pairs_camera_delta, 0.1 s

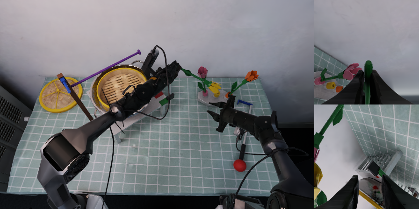R 221 16 751, -50 -26 83, -27 95 14, 25. L 76 -141 715, 60 -53 60, 38 -47 -80, 7. Camera 849, 0 -50 -87

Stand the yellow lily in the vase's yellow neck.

R: position x=+0 y=+0 z=+0 grip=+1 | L: position x=+13 y=+31 z=+22 rotation rx=-0.8 ry=-1.3 rz=-4.2 grip=-7
